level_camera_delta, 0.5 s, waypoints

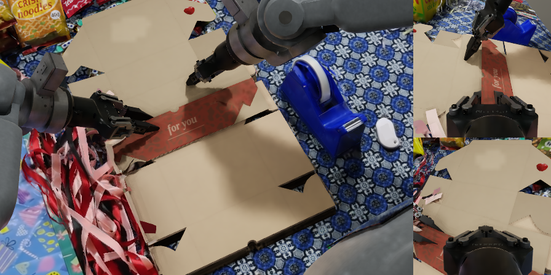R -33 925 555, -52 84 12, 66 31 68, 0. L -99 920 468, 75 63 19, 42 -24 -88, 25. Camera 959, 0 90 43, 100 0 0

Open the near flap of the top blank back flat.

R503503501500500499500 L519449465507501502499
